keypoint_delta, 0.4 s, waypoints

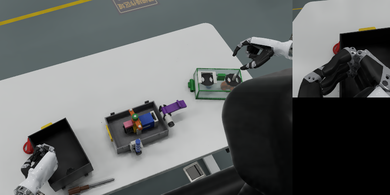R 303 725 633, -93 28 -23, -24 0 97, 52, tips -68 106 189, -74 178 204, -73 119 151, -92 124 140, -112 129 130. L -346 876 370, -51 60 62, 84 17 52, 23, tips 49 115 185, 52 176 195, 53 126 143, 74 131 135, 94 134 126. Camera 968, 0 83 56, 100 0 0

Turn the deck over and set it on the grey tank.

R500500500502500496499500504t500501500i500500500 L502514496504502501496500496t500500500i500500500
